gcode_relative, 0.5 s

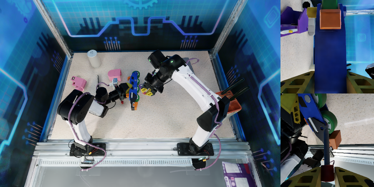R 240 -23 255, -9 54 -84, -40 -79 -46, 14. L 333 60 149, 50 -87 -1, 0 -1 100, 33. Camera -164 -8 951, 49 1 -87, 0 -100 -2

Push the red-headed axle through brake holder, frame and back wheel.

T1 G91 G1 X14.3 Y23.5 Z12.6 A-0.5 B14.5 C-14.4 S0.0
T2 G91 G1 X0.0 Y0.0 Z0.0 A0.0 B0.0 C0.0 S19.0
